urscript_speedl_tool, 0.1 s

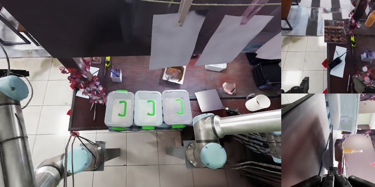R 601 1034 270, -74 24 63, -18 -97 16, 1. L -545 571 305, 0 89 46, 100 -1 3, 88. Camera 1094, 0 94 35, 100 0 0

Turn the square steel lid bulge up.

speedl(in_tool([0.002, 0.109, -0.042, 0.44, 0.09, -0.26]), a=5) # right
rq_move(255) # right
speedl(in_tool([0.000, 0.000, 0.000, 0.00, 0.00, 0.00]), a=5) # left
rq_move(0) # left
